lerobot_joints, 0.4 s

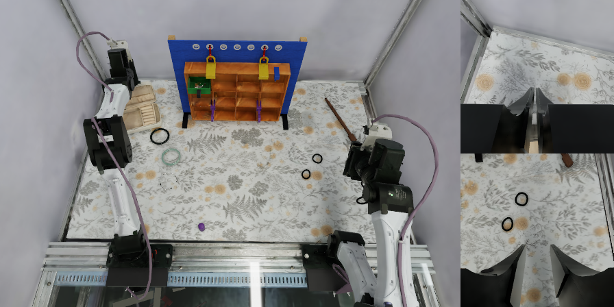R joints -8 41 49 -46 0 0, 227 -336 224, 80 -11 -60, -14 -99 -1, 30. L joints 9 135 116 -12 -5 -3, 643 414 140, 84 22 -50, 25 -97 -2, 4. Camera -176 25 981, 50 0 -87, 0 -100 0
{"right_j1.pos": -8.2, "right_j2.pos": 41.0, "right_j3.pos": 49.4, "right_j4.pos": -45.7, "right_j5.pos": -0.2, "right_j6.pos": 0.1, "right_grip.pos": 33, "left_j1.pos": 8.7, "left_j2.pos": 135.5, "left_j3.pos": 116.4, "left_j4.pos": -11.8, "left_j5.pos": -4.8, "left_j6.pos": -3.2, "left_grip.pos": 5}

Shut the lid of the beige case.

{"right_j1.pos": -8.2, "right_j2.pos": 41.0, "right_j3.pos": 49.4, "right_j4.pos": -45.7, "right_j5.pos": -0.2, "right_j6.pos": 0.1, "right_grip.pos": 32, "left_j1.pos": 8.9, "left_j2.pos": 135.7, "left_j3.pos": 117.2, "left_j4.pos": -11.1, "left_j5.pos": -4.7, "left_j6.pos": -4.0, "left_grip.pos": 4}
